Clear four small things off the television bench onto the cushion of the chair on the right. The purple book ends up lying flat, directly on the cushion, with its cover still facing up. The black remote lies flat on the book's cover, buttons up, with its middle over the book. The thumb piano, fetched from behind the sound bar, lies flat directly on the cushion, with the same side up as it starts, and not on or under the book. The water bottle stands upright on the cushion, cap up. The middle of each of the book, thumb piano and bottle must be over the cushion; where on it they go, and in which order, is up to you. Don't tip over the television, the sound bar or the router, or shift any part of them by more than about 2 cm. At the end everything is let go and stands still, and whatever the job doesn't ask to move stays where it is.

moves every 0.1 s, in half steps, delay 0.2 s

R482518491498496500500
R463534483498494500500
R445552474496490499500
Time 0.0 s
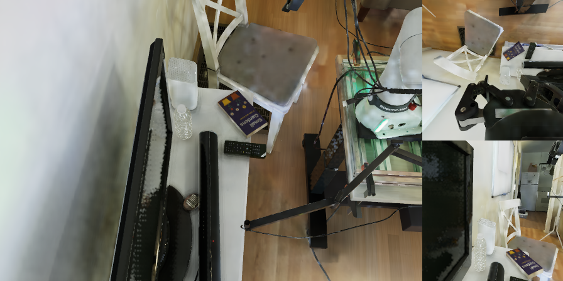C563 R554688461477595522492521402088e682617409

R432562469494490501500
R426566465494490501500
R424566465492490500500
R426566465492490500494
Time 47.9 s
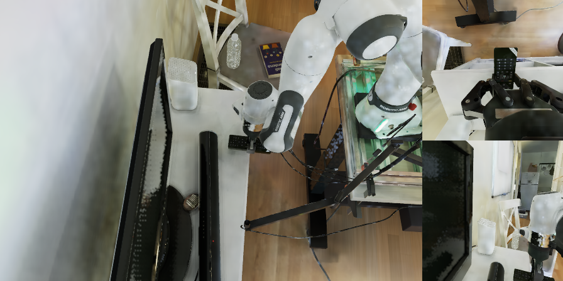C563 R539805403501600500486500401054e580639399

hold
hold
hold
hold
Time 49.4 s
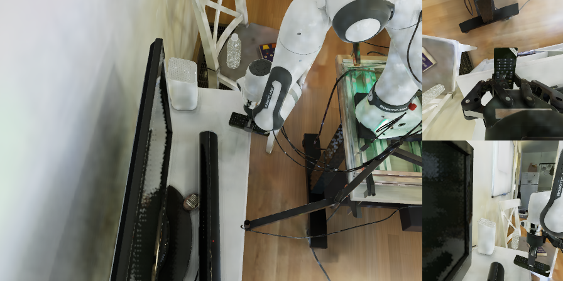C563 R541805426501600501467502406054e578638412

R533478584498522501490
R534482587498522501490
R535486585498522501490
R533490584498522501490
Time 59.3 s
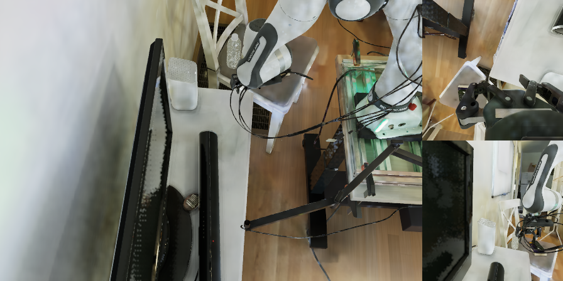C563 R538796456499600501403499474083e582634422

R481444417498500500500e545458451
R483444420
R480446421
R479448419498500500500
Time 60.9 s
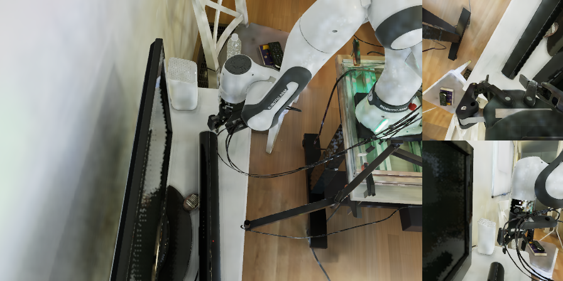C563 R516780406496600502412497452083e592627396

R450528420505448503500
R448530419505450505500
R445532421507450506500
R446534419507450506500
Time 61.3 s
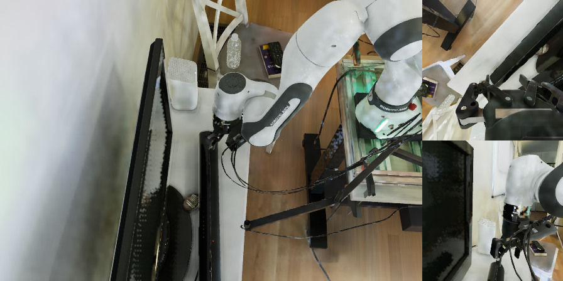C563 R510782394494600503426498432083e589631392

R444534418506448508500
R444534416504448507500e469550474
R442534418504448507500
R440534417504450509500
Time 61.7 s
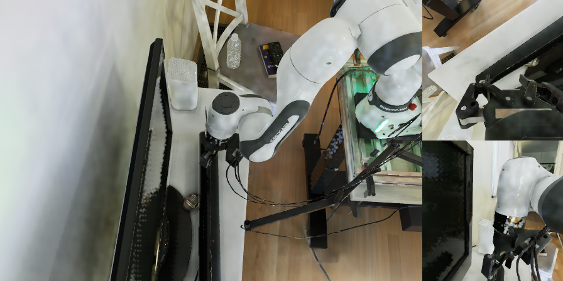C563 R504786382491600504445499417083e586637387

R438534419504450509504
R441532422504452509500
R453526441502464507500
R458522446502468507500
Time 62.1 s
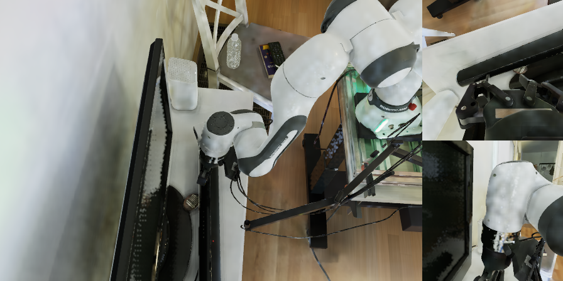C563 R498790370488599504467500406085e583643384

R461520451501470504500
R464516452501470504500
R468514455501474504500
R477512468500480502500
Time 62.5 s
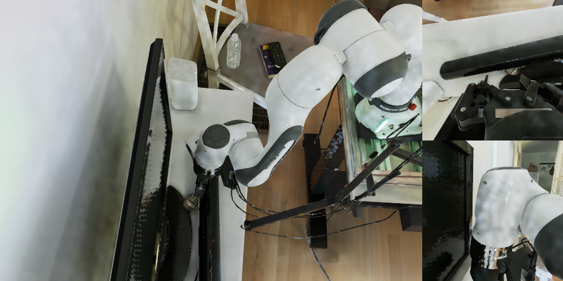C563 R493794362485599504481501402087e581648381

R480510474500484502500
R483508477500486502500
R483508477500486502500
R485506476500486502500
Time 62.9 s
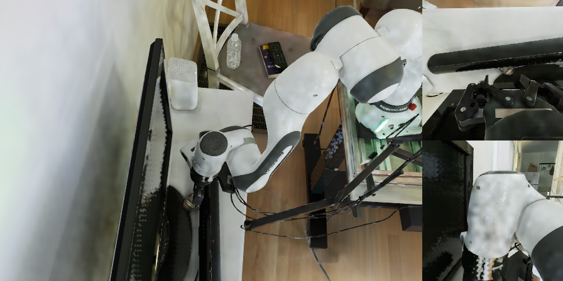C563 R490795358484599503490501401087e579651380

R485508476500486502500
R486508474500486500500
R489506479500488500500
R491504485500490500500
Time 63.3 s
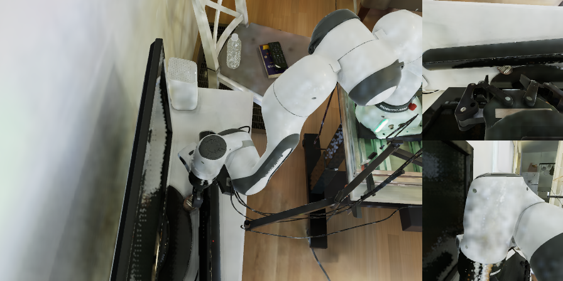C563 R489796356483599502495502400087e579653380

R494502490500494500500
R496500493
R496500493
R496500493
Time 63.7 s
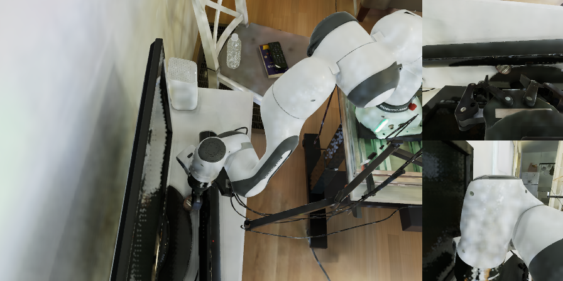C563 R488797354482598502497502400087e578654379

R498500493
R499500496
hold
hold
hold
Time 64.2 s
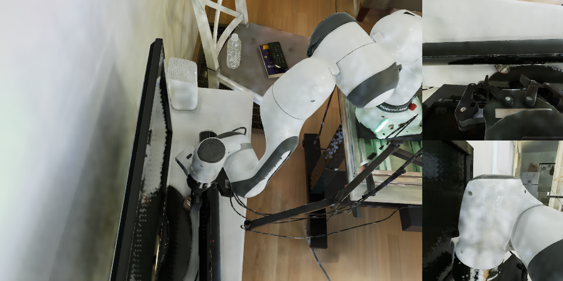C563 R487797354482598502499502400087e578654379

hold
R498518500490500498495
R496536499484498496495
R492546500484498496500
